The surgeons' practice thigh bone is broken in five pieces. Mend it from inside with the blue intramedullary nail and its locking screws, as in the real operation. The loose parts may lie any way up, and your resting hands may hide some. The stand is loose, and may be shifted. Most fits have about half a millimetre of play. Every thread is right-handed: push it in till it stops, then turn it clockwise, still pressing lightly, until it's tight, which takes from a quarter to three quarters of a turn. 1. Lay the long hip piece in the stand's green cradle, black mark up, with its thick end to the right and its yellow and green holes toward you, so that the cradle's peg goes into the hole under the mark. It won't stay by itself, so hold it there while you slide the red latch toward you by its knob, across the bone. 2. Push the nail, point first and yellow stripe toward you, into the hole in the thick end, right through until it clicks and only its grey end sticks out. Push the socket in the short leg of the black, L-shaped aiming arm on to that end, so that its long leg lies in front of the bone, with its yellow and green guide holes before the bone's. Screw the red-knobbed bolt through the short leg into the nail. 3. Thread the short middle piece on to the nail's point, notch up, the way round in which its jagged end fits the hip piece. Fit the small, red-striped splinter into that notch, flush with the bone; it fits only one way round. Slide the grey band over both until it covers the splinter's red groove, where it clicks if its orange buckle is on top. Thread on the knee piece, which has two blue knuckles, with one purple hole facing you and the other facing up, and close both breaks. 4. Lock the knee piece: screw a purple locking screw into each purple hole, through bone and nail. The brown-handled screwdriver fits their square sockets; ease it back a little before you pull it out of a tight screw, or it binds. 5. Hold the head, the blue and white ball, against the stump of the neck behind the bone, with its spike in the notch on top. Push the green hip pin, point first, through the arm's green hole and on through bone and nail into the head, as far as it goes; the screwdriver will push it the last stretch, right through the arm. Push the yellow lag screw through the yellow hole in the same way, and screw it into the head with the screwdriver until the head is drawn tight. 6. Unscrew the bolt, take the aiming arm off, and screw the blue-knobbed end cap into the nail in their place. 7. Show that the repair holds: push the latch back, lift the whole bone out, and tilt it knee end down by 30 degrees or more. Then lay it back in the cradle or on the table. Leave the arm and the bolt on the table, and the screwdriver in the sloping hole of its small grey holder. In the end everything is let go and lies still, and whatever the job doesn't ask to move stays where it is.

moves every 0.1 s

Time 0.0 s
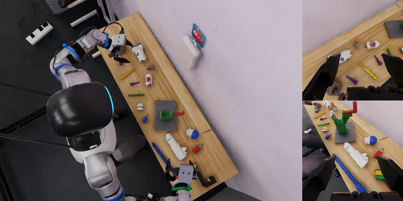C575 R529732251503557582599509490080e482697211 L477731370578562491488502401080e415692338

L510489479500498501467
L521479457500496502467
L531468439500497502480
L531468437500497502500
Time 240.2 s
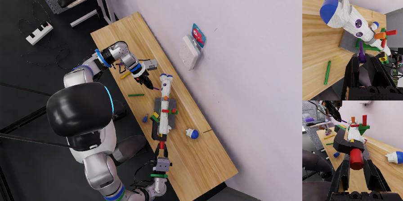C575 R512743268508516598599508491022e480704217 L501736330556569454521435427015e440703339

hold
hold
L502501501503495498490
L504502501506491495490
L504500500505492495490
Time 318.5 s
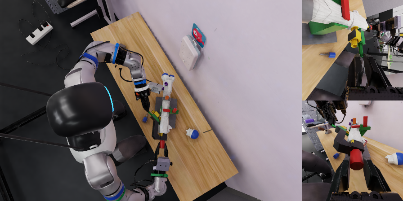C575 R513743269508515599599507491022e480704218 L497734302525553419485419443007e451688350

L502500498
hold
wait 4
L500499499500500500514
L500499499500500500509
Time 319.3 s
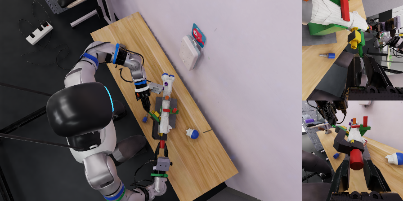C575 R513743269508515599599507491022e480704218 L497733302525552418485419444013e452688350

L500499499500500500505
hold
hold
hold
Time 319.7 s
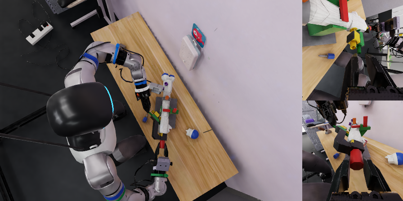C575 R513743269508515599599507491022e480704218 L497733301525552418485419443015e452688350

hold
hold
hold
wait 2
R500500501500501500515
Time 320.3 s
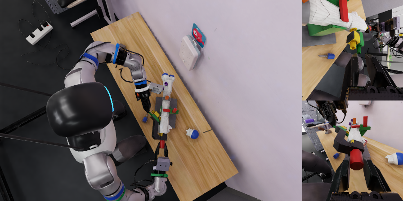C575 R513743269508515599599508491023e480704217 L497733301525552419485419443015e452688350

R500500500500501500515
R500500501500501500512
R504498502
R503498501
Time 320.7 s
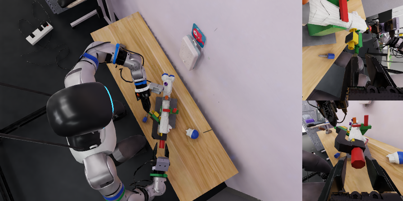C575 R512743269508515599599508490035e479704217 L497733301525552419485419443015e452688350

R502498501
R502499501
R501499501
hold
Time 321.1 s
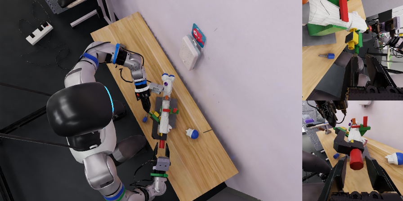C575 R512743269509515599599508490035e479704217 L497733301525552419485419443015e451688350

hold
hold
R499500491 L487499515503496500527
R498500482 L475497530507493500527
R499499475 L466502546516481497515
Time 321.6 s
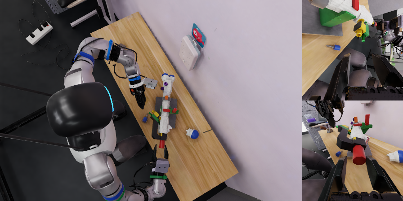C575 R511744266507515599599508492035e479704217 L490734310530559425492423437041e443683352

R503496472502501500500 L468506551523473494500
R516476478505499504525 L471508558529466491500
R529457485509497508525 L475508559531466490500e456463491
R525448513505495504514 L478506561531465488500e464476487
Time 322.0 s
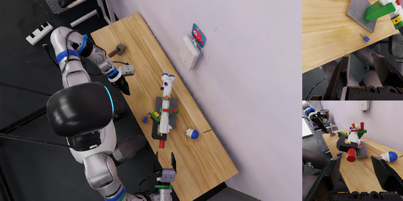C575 R517735259503512599599513495059e482700214 L473740329553577465522447418042e424670352

R516451535498496499500 L479506567534466487500
R498461556491497492500 L475506570535467489500
R491470566487500487500 L467509568534466492500
R489482547492501490500 L460511568534466495500
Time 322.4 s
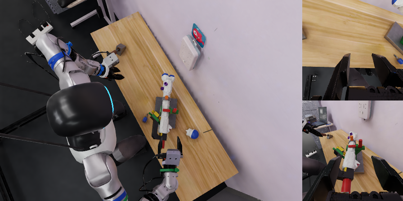C575 R519722276503522598600503496060e486689208 L464744352565573522555476420042e413672345

R494491522496500494500 L454514565533466497500
R500498504 L449515564533466499500
R502498500 L447516561531465500500
R503496500 L462510538521479502500
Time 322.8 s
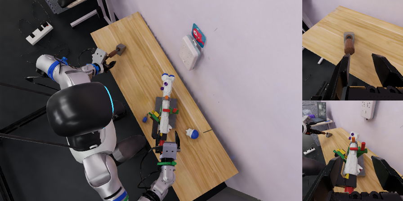C575 R517722279504524597600501496060e487687207 L450749374547553570584496446042e407685335

R503496501 L478503517511492504500
R503496501 L489499503504501504500
R502497501 L494501498
R501498500 L494502498
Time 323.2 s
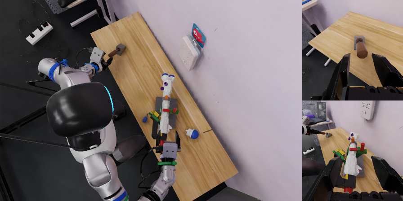C575 R518721279504524597600500496060e487687207 L447749377543549576587500450042e408688333

L494502497
L496502497
L497502497
L498501498
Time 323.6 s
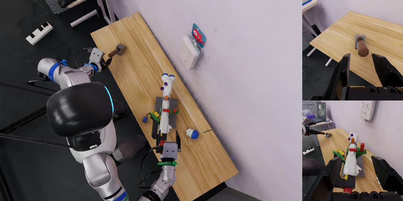C575 R518721279504524597600500496060e487687207 L446749376543550575586502449042e407688333

hold
hold
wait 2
L509506508499500500500
L518512517498500500500
